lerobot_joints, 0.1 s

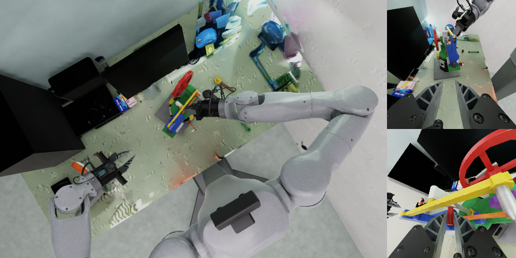R joints -37 -19 2 -126 116 4 -10, 365 -32 206, 47 73 -49, 27 -65 -71, 9. L joints 11 6 9 -108 -54 -2 -59, 313 232 248, 17 -80 -58, -98 -21 1, 22. Camera 247 5 1154, 4 -2 -100, -50 -87 0
{"right_j1.pos": -36.9, "right_j2.pos": -19.0, "right_j3.pos": 2.0, "right_j4.pos": -125.7, "right_j5.pos": 115.7, "right_j6.pos": 4.2, "right_j7.pos": -9.6, "right_grip.pos": 11, "left_j1.pos": 11.2, "left_j2.pos": 5.5, "left_j3.pos": 8.9, "left_j4.pos": -108.4, "left_j5.pos": -53.6, "left_j6.pos": -2.4, "left_j7.pos": -58.8, "left_grip.pos": 26}

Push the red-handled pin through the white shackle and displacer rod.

{"right_j1.pos": -36.8, "right_j2.pos": -19.0, "right_j3.pos": 2.1, "right_j4.pos": -125.5, "right_j5.pos": 115.8, "right_j6.pos": 4.3, "right_j7.pos": -9.5, "right_grip.pos": 29, "left_j1.pos": 11.2, "left_j2.pos": 5.5, "left_j3.pos": 8.9, "left_j4.pos": -108.4, "left_j5.pos": -53.6, "left_j6.pos": -2.4, "left_j7.pos": -58.8, "left_grip.pos": 27}
